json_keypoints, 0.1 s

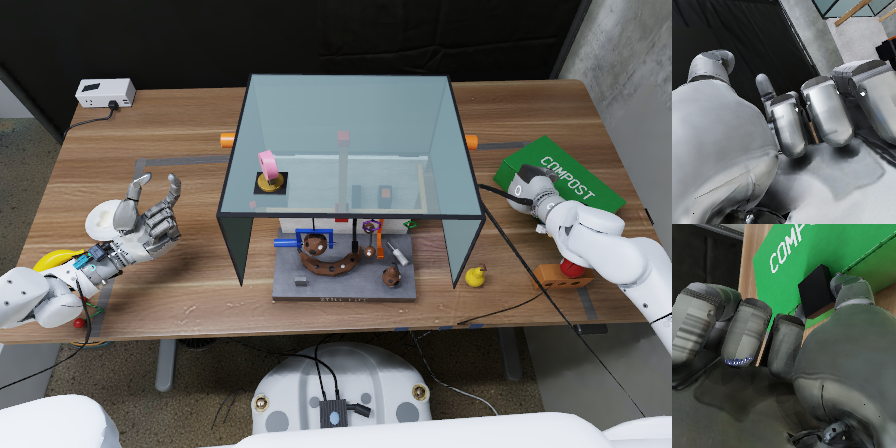R 538 -456 87, 43 -77 -47, -87 -49 1, 32, tips -63 -144 230, -61 -186 230, -28 -145 132, -7 -147 129, 13 -153 122. L 525 322 240, 30 -47 83, 24 -81 -54, 29, tips -67 148 218, -68 187 219, -33 152 123, -12 153 120, 8 160 113. Camera 33 31 868, 51 -3 -86, -7 -100 0
{"right": {"points": [486.8, -363.1, 143.4, 560.8, -443.2, 86.8, 515.3, -468.5, 87.1], "thumb": [-63.0, -143.9, 229.9], "index": [-61.5, -186.3, 230.4], "middle": [-28.2, -145.2, 131.7], "ring": [-7.3, -147.0, 129.1], "little": [12.6, -153.1, 122.2]}, "left": {"points": [488.3, 377.9, 140.4, 530.4, 301.9, 226.7, 518.7, 341.8, 253.4], "thumb": [-66.9, 148.0, 217.8], "index": [-67.6, 186.9, 219.1], "middle": [-32.9, 152.4, 122.9], "ring": [-11.6, 153.3, 120.2], "little": [8.1, 159.7, 113.4]}}

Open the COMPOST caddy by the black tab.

{"right": {"points": [489.2, -365.7, 161.5, 548.7, -453.1, 103.9, 531.2, -462.8, 104.1], "thumb": [-62.9, -143.8, 229.9], "index": [-61.4, -186.2, 230.4]}, "left": {"points": [488.3, 377.9, 140.1, 530.6, 301.0, 225.9, 518.5, 342.5, 253.7], "thumb": [-66.6, 148.8, 217.6], "index": [-67.4, 186.5, 219.0], "ring": [-11.6, 153.4, 120.1]}}
